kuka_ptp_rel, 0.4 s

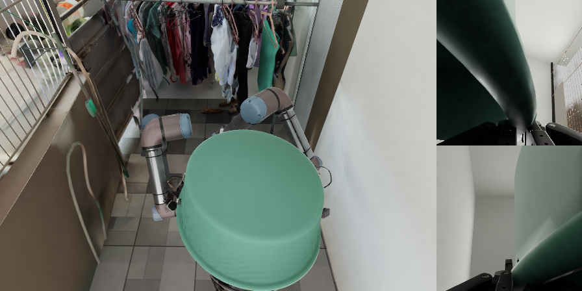R joints 132 -122 -104 -80 -51 -31, -720 -524 742, -77 15 62, 10 99 -12, 8. L joints -75 -37 89 -272 -99 159, -668 3 759, -77 -4 63, 11 98 19, 6. Camera -1287 -153 1696, 71 1 -71, 1 -100 0

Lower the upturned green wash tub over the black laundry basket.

R: PTP_REL {A1 0.30, A2 -2.16, A3 0.14, A4 2.60, A5 0.41, A6 -0.17}
R: GRIP(0.2)
L: PTP_REL {A1 0.43, A2 2.72, A3 -1.24, A4 -1.78, A5 -0.55, A6 -0.22}
L: GRIP(0.0)
